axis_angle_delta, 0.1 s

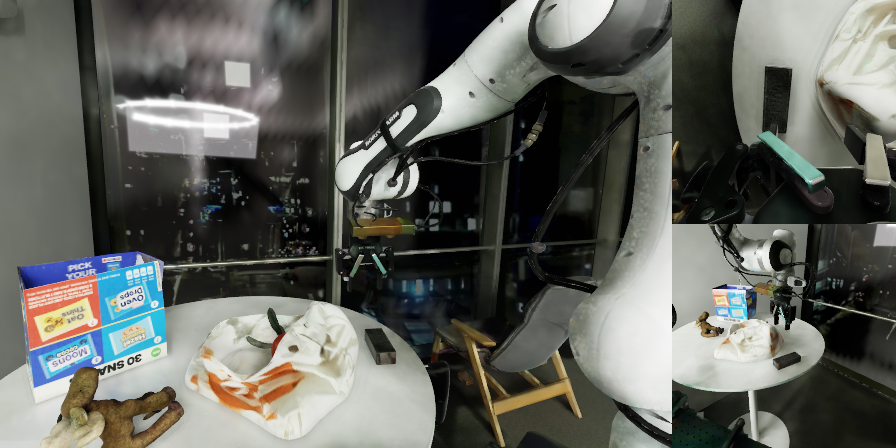R 539 -95 169, -2 -2 -100, 48 88 -3, 72. Camera 7 468 429, 75 -65 -13, -66 -75 2

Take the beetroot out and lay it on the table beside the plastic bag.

position: 4.0 7.0 0.9; rotation: 0.08 0.27 0.96 22.4; gripper: 8.0
